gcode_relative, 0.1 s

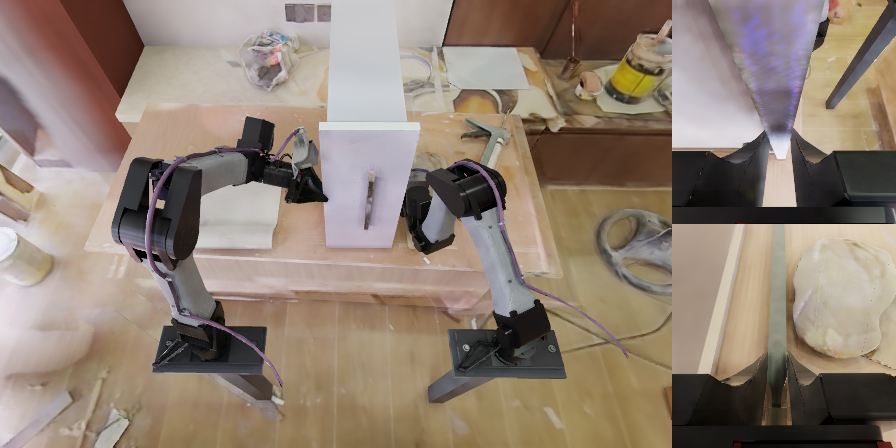R 474 -151 30, 94 5 -33, 5 -100 -2, 19. L 323 81 252, -1 -94 -34, -100 0 1, 20. Camera -189 38 974, 51 2 -86, 2 -100 -1

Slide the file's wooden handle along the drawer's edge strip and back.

T1 G91 G1 X-0.2 Y0.1 Z-1.3 A0.0 B0.0 C0.0 S0.0
T2 G91 G1 X0.0 Y0.0 Z0.0 A0.0 B0.0 C0.0 S0.0
